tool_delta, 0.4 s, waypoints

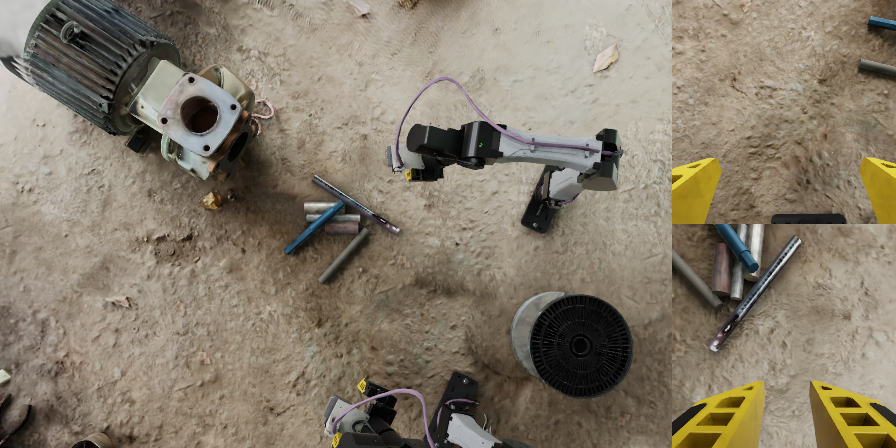R 170 1207 243, -44 90 -2, -10 -2 99, 30. L 32 1093 -282, -43 88 20, 45 1 89, 94. Camera 1404, 0 100 9, 100 0 0

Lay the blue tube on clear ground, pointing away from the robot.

R610428637519511448499
